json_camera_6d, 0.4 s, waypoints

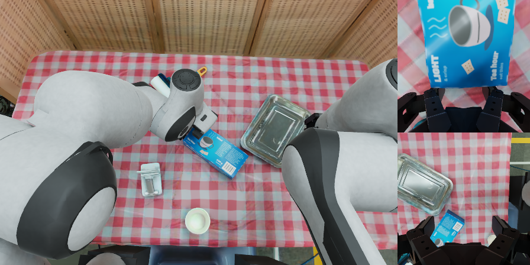R 244 57 586, 1 35 93, -6 93 -35, 85. L -33 -12 910, -1 34 94, -64 72 -27, 56. Camera 874, 1 -35 -94
{"right": {"position": [0.244, 0.057, 0.586], "rotation": [0.998, 0.052, -0.032, -0.060, 0.934, -0.353], "gripper": 0.085}, "left": {"position": [-0.033, -0.012, 0.910], "rotation": [0.770, 0.603, -0.209, -0.638, 0.720, -0.272], "gripper": 0.056}}

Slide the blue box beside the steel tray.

{"right": {"position": [0.244, 0.057, 0.586], "rotation": [0.998, 0.052, -0.032, -0.060, 0.934, -0.353], "gripper": 0.085}, "left": {"position": [-0.031, -0.011, 0.910], "rotation": [0.772, 0.599, -0.213, -0.636, 0.723, -0.271], "gripper": 0.059}}
